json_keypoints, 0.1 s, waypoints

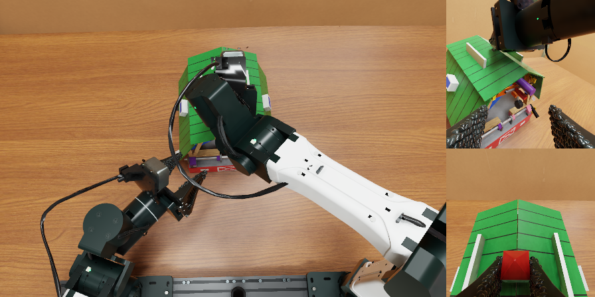R 405 22 256, 86 3 -50, 3 -100 -1, 22. L 236 96 238, 74 -67 -8, -64 -73 24, 59. Camera 67 33 789, 35 0 -94, -2 -100 0
{"right": {"points": [301.1, 17.9, 316.4, 404.1, 42.7, 256.3, 405.4, 0.9, 255.7]}, "left": {"points": [148.1, 177.0, 247.9, 211.1, 67.4, 247.3, 261.8, 125.4, 228.0]}}

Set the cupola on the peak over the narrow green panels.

{"right": {"points": [302.6, 19.5, 306.0, 404.6, 38.2, 244.0, 405.7, 9.8, 243.8]}, "left": {"points": [149.1, 178.1, 247.5, 211.2, 68.0, 247.4, 262.6, 125.8, 228.0]}}
